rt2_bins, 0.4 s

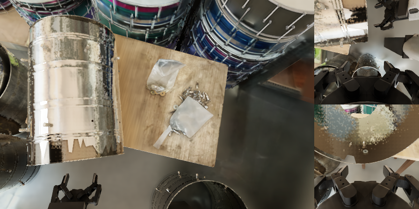R 282 124 76, 78 -1 -62, -2 -100 -1, 85. L 329 302 308, 1 0 -100, -100 0 -1, 85. Camera 341 -47 834, 25 -13 -96, -3 -99 12

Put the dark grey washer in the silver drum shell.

0 128 128 128 129 128 127 1 128 128 128 128 128 128 0
